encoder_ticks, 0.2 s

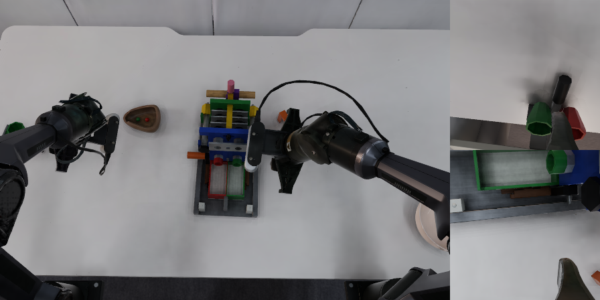R joints 36 93 -54 -5 36 -44, 283 -112 140, 23 18 -96, 97 -13 21, 28. L joints -13 106 -55 47 49 46, 339 359 114, 19 53 -83, -98 9 -17, 40. Camera -1 1 858, 38 0 -92, -1 -100 0
2457,3108,1439,1985,2459,1546,28,1904,3250,1427,2588,2609,2570,40

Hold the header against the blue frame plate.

2419,3093,1454,2018,2429,1584,28,1946,3320,1401,2649,2627,2612,40
